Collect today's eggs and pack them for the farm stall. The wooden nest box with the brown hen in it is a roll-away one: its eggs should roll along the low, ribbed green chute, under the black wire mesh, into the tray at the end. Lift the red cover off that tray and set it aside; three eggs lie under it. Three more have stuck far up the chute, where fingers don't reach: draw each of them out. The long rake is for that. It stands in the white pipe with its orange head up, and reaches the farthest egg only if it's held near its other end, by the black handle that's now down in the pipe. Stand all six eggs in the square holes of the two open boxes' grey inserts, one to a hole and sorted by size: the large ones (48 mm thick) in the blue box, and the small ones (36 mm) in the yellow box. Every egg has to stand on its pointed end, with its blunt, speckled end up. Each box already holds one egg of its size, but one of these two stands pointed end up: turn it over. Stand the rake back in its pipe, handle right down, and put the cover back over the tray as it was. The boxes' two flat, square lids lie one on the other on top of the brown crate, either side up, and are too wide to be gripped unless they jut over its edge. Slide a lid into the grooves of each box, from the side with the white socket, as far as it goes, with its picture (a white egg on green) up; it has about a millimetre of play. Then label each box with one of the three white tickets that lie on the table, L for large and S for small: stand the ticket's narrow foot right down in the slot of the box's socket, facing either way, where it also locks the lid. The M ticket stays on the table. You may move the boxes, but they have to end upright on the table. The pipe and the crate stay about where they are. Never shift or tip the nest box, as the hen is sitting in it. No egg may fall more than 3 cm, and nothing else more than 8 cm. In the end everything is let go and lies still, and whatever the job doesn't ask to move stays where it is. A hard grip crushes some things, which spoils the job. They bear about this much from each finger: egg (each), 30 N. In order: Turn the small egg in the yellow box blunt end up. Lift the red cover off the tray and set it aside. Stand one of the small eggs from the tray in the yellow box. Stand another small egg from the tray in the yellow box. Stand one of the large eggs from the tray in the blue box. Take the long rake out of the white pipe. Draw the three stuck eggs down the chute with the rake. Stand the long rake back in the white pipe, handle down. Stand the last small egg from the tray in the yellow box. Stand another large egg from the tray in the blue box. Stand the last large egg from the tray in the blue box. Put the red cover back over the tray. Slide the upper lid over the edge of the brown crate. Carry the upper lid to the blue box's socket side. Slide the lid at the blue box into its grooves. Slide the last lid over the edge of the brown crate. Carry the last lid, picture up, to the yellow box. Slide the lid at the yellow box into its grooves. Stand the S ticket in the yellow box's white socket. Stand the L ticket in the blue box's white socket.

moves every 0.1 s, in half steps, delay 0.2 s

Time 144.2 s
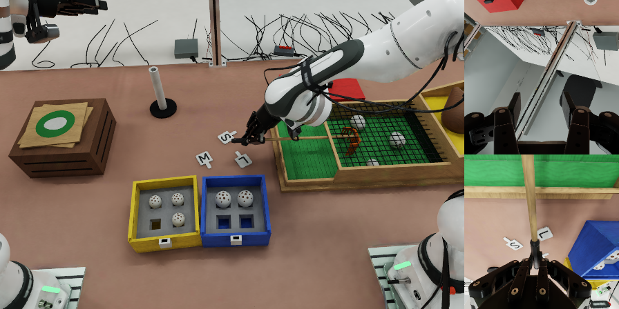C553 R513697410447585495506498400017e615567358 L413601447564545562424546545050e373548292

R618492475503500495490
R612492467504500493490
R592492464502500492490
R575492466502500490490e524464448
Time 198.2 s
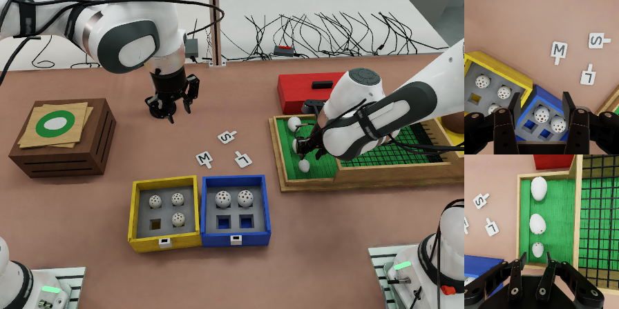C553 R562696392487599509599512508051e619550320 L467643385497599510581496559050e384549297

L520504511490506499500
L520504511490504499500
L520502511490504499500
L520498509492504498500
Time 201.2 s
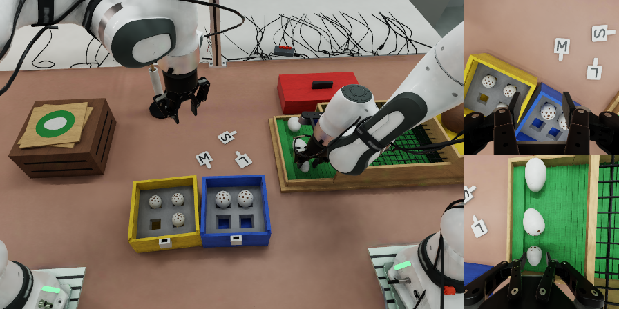C553 R562709392487599510599512508051e617554335 L470642386494600507583501555050e385550302

R492506508
R492504508
R492504508
R492504508
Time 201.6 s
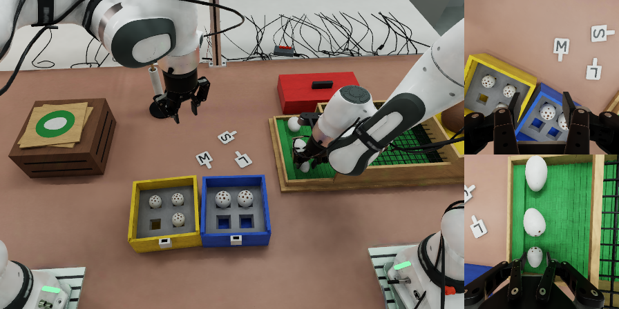C553 R562709393487599510599512508051e616554336 L470642386495600507583500555050e385550302

R492504506
R495504505498500500485
R498504501498500500485
R500502500500500500486
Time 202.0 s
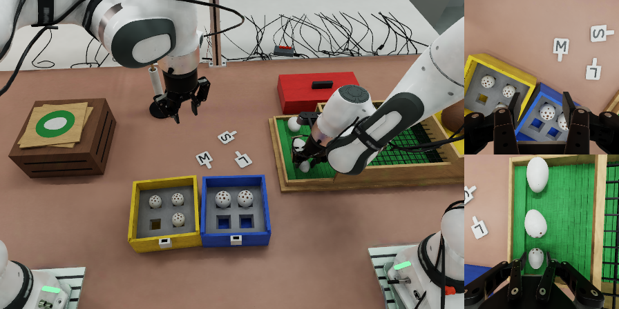C553 R561709393487599510599512508050e616554337 L470642386495600507583500555050e385550302

hold
hold
hold
hold
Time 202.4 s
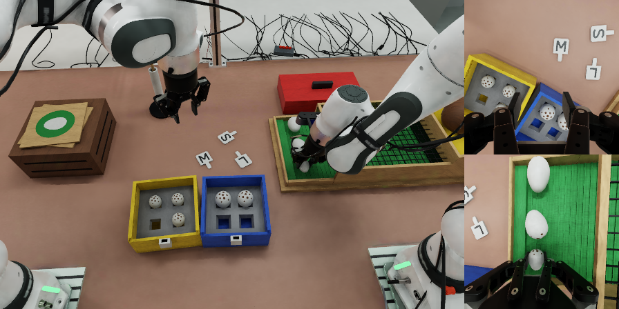C553 R560710394487599509599512508037e616555337 L470642386495600507583500555050e385550302

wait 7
R502486499
R502474499
R502448499
R502424499
R506416500
R513416499
R516438496
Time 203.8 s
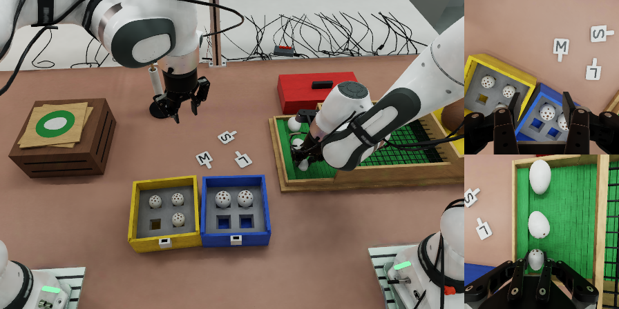C553 R559703394486599509599514507037e617553332 L470642386495600507583500555050e385550302

R516460494
R517478492
R515488489
R515490489
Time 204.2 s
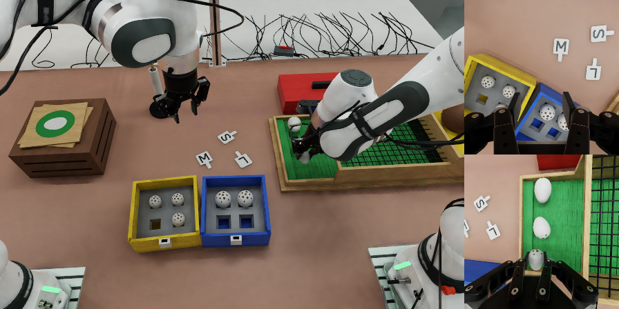C553 R559698395486599510599513507037e618551326 L470642386495600507583500555050e385550302

R515490489
R515488491
R512488495
R507490496
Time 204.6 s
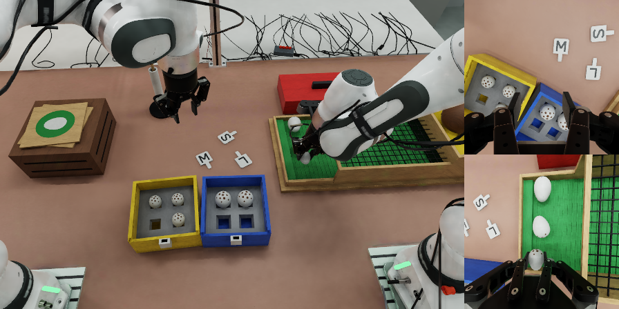C553 R560698394486599509599513507037e618551325 L470642386495600507583500555050e385550302

R504494499
hold
hold
R498504501
